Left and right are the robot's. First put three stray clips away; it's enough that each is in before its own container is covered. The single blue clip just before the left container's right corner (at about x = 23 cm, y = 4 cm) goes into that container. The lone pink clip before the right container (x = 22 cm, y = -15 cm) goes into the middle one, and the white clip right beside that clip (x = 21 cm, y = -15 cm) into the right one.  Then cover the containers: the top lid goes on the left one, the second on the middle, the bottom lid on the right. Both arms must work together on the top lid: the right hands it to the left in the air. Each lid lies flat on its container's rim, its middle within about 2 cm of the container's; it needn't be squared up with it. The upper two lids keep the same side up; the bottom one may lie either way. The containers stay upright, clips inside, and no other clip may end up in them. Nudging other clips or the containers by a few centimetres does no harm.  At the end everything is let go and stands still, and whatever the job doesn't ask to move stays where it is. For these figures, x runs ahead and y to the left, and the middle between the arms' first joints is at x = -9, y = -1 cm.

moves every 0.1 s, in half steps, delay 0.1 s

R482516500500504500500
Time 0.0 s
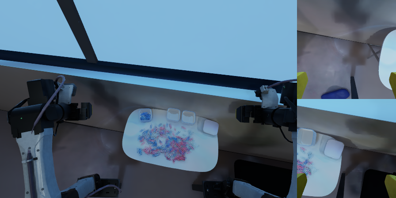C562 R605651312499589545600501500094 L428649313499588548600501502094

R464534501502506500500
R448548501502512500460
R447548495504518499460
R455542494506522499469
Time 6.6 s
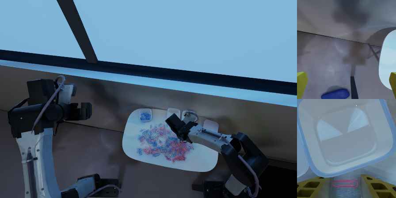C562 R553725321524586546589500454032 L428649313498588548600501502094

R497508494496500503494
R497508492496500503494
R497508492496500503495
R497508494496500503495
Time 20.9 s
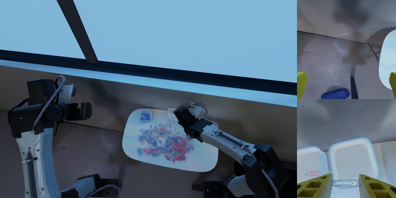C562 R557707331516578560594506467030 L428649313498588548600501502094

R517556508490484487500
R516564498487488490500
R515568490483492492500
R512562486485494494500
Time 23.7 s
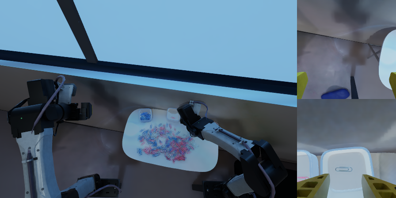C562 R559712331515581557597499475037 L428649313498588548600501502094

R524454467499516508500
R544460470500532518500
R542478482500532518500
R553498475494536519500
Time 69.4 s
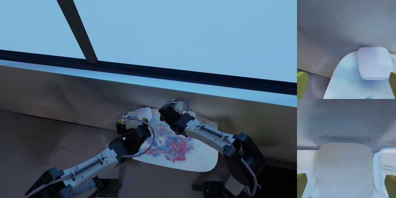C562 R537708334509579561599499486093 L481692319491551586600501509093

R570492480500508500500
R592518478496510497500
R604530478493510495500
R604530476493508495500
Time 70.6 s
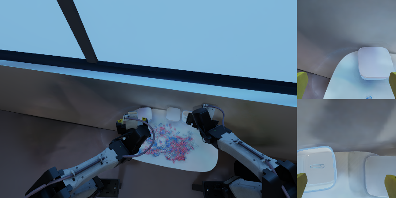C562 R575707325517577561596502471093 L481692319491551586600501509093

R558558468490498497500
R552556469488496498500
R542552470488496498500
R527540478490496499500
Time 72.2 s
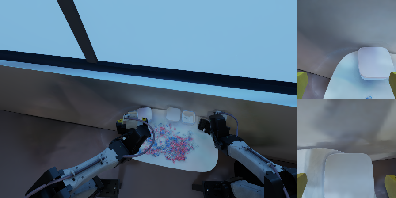C562 R590715321520577560595500469093 L481692319491551586600501509093

R506528483492498501500
R504524483492498501500
R503518490494498501500
R501512494
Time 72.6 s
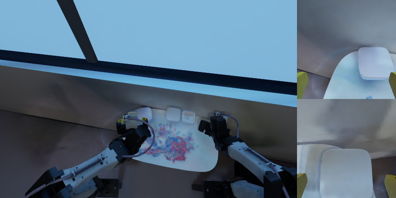C562 R591718320519579558595500470093 L481692319491551586600501509093

R502508498
R500506498
R500504498
hold
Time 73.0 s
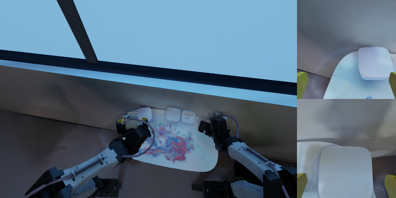C562 R591718319518580558595500470093 L481692319491551586600501509093

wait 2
R502514502500498500500
R502528502
R504532497
R501528496
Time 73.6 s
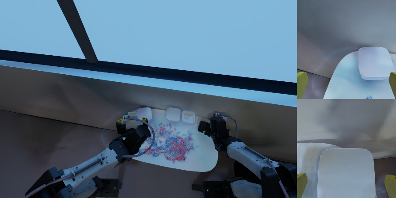C562 R591722320518579558596500470093 L481692319491551586600501509093

R502518498
R500512500
R502508498
R500504500
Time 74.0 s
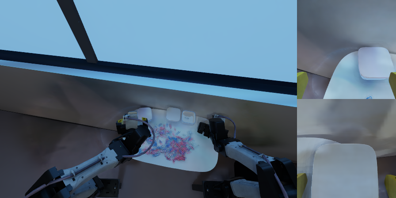C562 R591724319518580558596500471093 L481692319491551586600501509093

R500502502502498500495
R500502502500498500495
R502502500500498500494
R502500500500500500494
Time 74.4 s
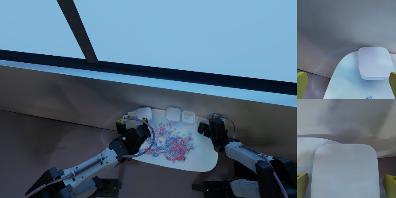C562 R591725320518579558596500471087 L481692319491551586600501509093

R500500500500500500494
R500500500500500500494
R500498500500500500494
R500498500500500500494
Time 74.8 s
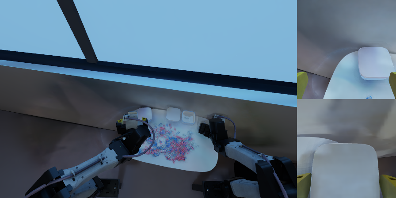C562 R591725319518579558596500471080 L481692319491551586600501509093

R500498500500500500494
R500498500500500500495
R500498500500500500507
R500490500
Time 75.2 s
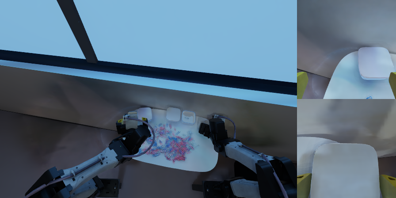C562 R591725319518579558596500471079 L481692319491551586600501509093

R500482500
R498460502
R497440506
R496442519508500503500
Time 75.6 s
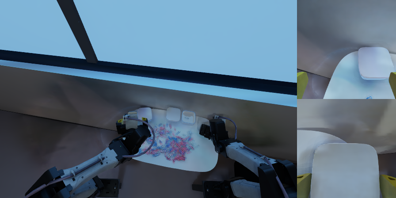C562 R592724315519583553596496471079 L481692319491551586600501509093

R492448531515500504500
R494466527510500503500
R495474521508500501500
R495474521508500501500
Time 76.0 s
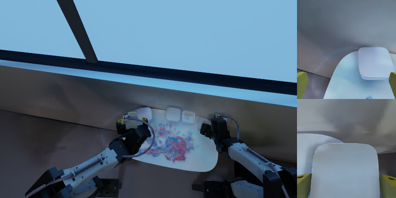C562 R591720317518581555596498471079 L481692319491551586600501509093

R495474521508500503500
R496478517508500501500
R497486510
R499492504
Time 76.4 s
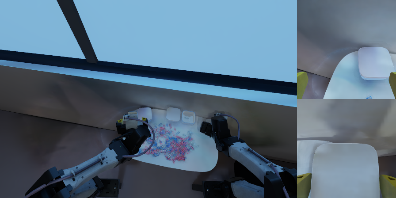C562 R591718319518580558596499471079 L481692319491551586600501509093

R500496502
R500496502
hold
hold
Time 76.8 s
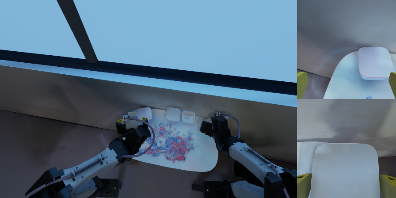C562 R591717319518580558596500471079 L481692319491551586600501509093

hold
R481482507500496500500
R459464514500494500500
R438454522502490500500
R429456528504492501500
R432468523502494502500
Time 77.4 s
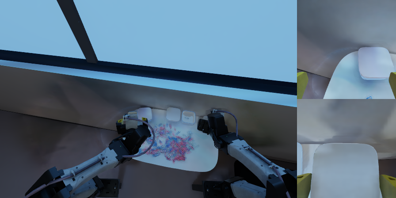C562 R582710323513579560598500478079 L481692319491551586600501509093

R430490522498496500500
R428508522496496499500
R430518520496496499500
R436522517496496499500
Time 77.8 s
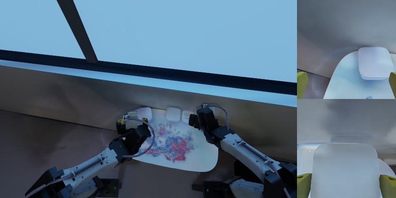C562 R569706328509578562599501484079 L481692319491551586600501509093

R442524516
R454522514496498497500
R469534508
R482542504
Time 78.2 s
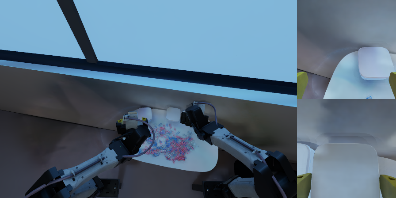C562 R561708331507578562599501488079 L481692319491551586600501509093

R490542499
R496538497
R499532496
R501530494
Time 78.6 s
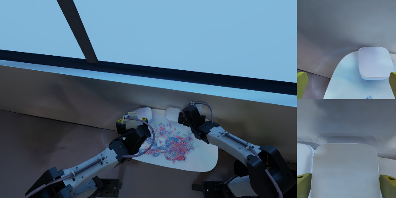C562 R559710332507578562599502488079 L481692319491551586600501509093

R503532490
R503530490496502497514
R505528489496502497510
R504526487494502497505
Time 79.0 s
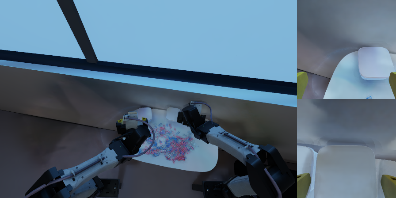C562 R559710333506577563599502488091 L481692319491551586600501509093

R506526485493502495500
R506512485493502495500
R506500485494500497500
R505498489
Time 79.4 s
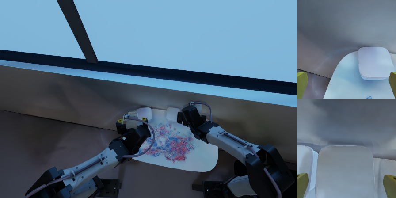C562 R559712331508579561599500487090 L481692319491551586600501509093

R499492496
R498490498
R498490498
R496490501
R496490501
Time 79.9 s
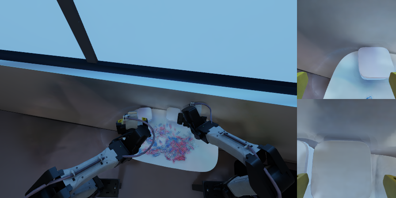C562 R560712331508580560599499487090 L481692319491551586600501509093

R496490501
R496490501
R496494501
hold
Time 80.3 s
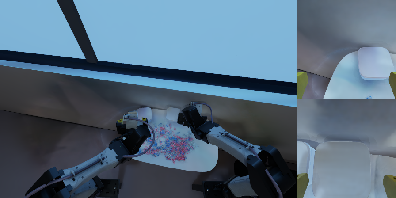C562 R559711331508579561599500487090 L481692319491551586600501509093

hold
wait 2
R498482484
R496464468
R492430459
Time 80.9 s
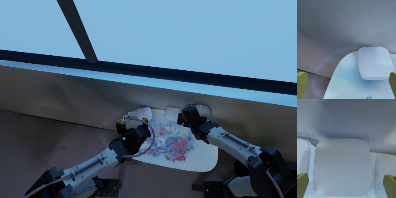C562 R559709327508581558599499488090 L481692319491551586600501509093

R492410459506504501500
R495406475508504501500
R499414492508506503500
R504448503506506501500
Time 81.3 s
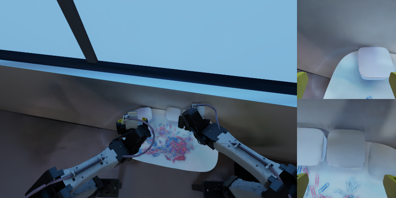C562 R557694321507580559599500489090 L481692319491551586600501509093

R505478505504504499500
R506500503
R506504501
R506504501
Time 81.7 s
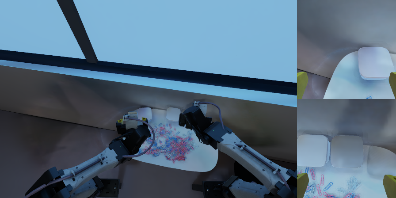C562 R557691321506579561599502488090 L481692319491551586600501509093

R506504501
R506504501
R504504501
R504506499
R502506500
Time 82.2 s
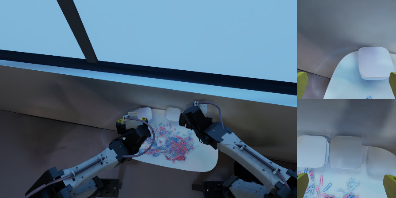C562 R558691322507579561599501487090 L481692319491551586600501509093

R502506500
R502506500
R502506500
R500506500
R500506500
R500506500
R502504498
R502504498
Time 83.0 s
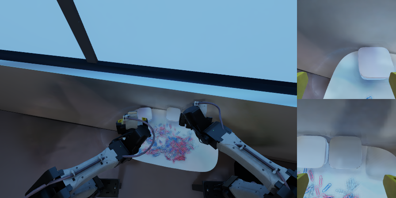C562 R558691322508579561599500487090 L481692319491551586600501509093

hold
hold
hold
hold
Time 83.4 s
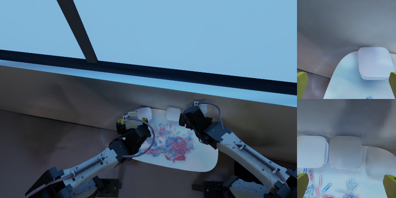C562 R558691322508579561599500487090 L481692319491551586600501509093

hold
